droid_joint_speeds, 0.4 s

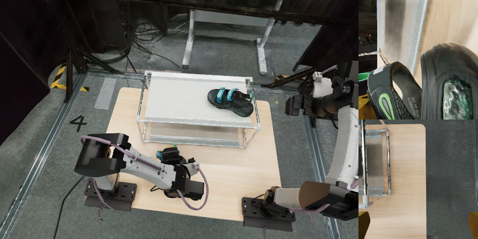R joints -12 76 97 -84 -5 -11, 273 -354 315, 46 -1 -89, 0 -100 1, 94. L joints -90 96 49 -53 -52 -21, 133 81 84, 80 11 -60, -56 -23 -79, 73. Camera -182 39 904, 52 4 -85, 11 -99 3

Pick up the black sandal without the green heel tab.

[0.00, 0.00, 0.00, 0.00, 0.00, 0.00, 0.00, 0.00, -0.02, -0.02, 0.02, 0.01, 0.03, 0.65]
